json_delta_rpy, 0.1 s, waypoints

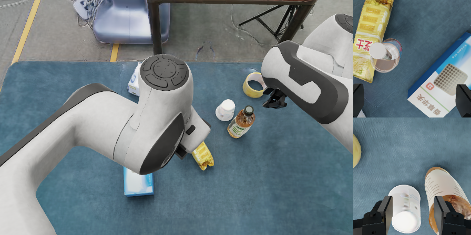R 568 -323 203, 2 14 -99, -98 18 0, 40. L 416 -5 276, 1 0 -100, -72 70 -1, 85. Camera 224 -14 883, 39 -1 -92, -4 -100 0

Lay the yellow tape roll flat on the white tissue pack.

{"right": {"position": {"x": 30.6, "y": -8.3, "z": -23.8}, "rotation": {"roll": 1.6, "pitch": -0.6, "yaw": -0.4}}, "left": {"position": {"x": 15.1, "y": -31.9, "z": -9.8}, "rotation": {"roll": 0.1, "pitch": 0.8, "yaw": -5.7}}}
